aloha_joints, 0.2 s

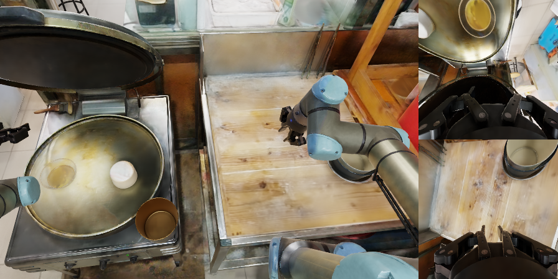R joints 69 -105 129 -128 -86 -115, 433 -416 201, 24 -2 -97, -97 -8 -24, 36. L joints 87 -74 124 -197 -101 8, 644 458 227, 81 -23 -54, 27 96 0, 80. Camera 6 1 940, 52 -17 -83, -25 -97 5
[1.518, -1.292, 2.166, -3.439, -1.769, 0.136, 0.91, 1.198, -1.839, 2.249, -2.229, -1.506, -2.002, 0.41]

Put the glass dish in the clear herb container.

[1.518, -1.292, 2.166, -3.439, -1.769, 0.136, 0.91, 1.454, -1.817, 2.212, -2.253, -1.524, -1.885, 0.41]
